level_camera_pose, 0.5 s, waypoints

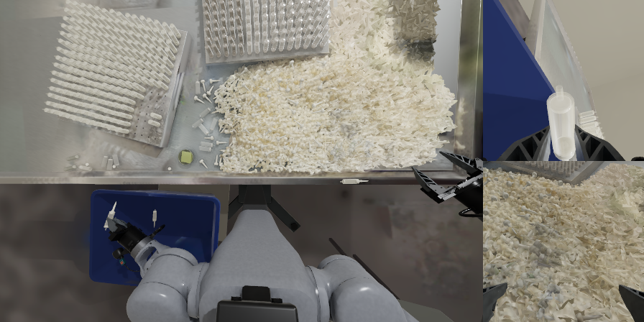R 498 513 -28, -41 59 69, 85 -2 52, 82. L -525 572 -243, -83 17 54, 4 -93 36, 17. Camera 713, -7 100 -5, 100 7 0
R625628243459559569585498552082 L369643189417517554504407536017

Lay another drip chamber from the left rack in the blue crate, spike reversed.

L361673174418550529460415533000
